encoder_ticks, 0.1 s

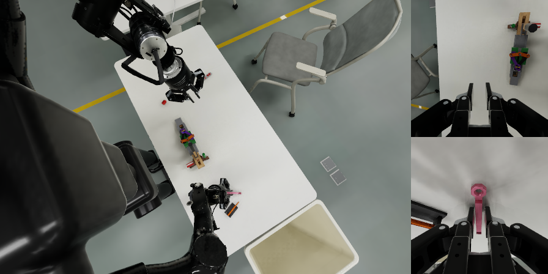R joints 51 -13 -28 61 -32 -30 -37, 350 -264 15, 44 -27 -85, 50 87 -2, 16. L joints -130 22 43 -101 -83 29 24, 367 111 329, 27 -16 -95, -96 -6 -26, 22. Camera 280 -142 846, 11 21 -97, 89 -46 0
2624,1901,1724,2743,1688,1707,1629,16,563,2296,2533,900,1102,2377,2317,22

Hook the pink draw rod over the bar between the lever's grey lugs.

2654,1862,1756,2711,1737,1863,1661,16,563,2296,2533,900,1102,2377,2317,22
